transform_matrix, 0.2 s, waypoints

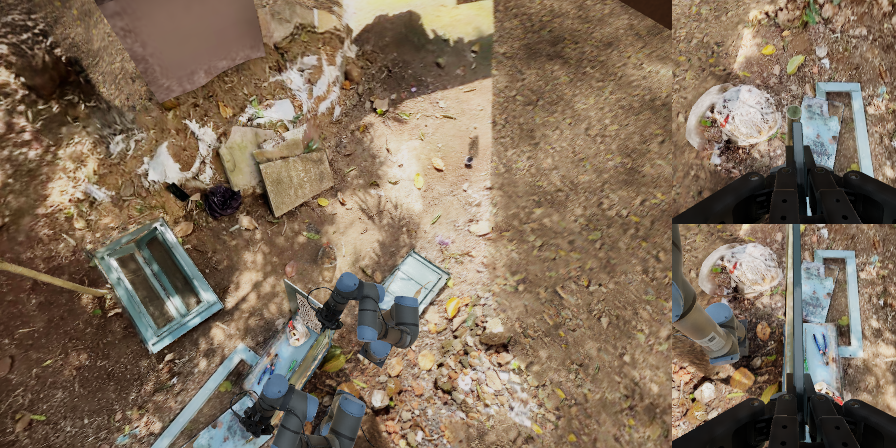R 272 -117 1033, 3 56 -83, 100 -5 1, 8. L 293 333 1053, 3 64 -77, 100 -5 0, 7. Camera 129 15 2518, 22 -35 -91, -85 -53 0
right matrix: 0.035 0.999 0.033 0.272 0.827 -0.048 0.560 -0.117 0.561 0.008 -0.828 1.033; gripper: 0.008
left matrix: 0.034 0.999 0.031 0.293 0.767 -0.046 0.640 0.333 0.640 0.002 -0.768 1.053; gripper: 0.007

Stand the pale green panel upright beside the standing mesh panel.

right matrix: 0.039 0.999 0.028 0.276 0.834 -0.048 0.550 -0.117 0.551 0.002 -0.835 1.034; gripper: 0.000
left matrix: 0.036 0.999 0.027 0.299 0.768 -0.045 0.639 0.334 0.640 -0.002 -0.768 1.054; gripper: 0.000
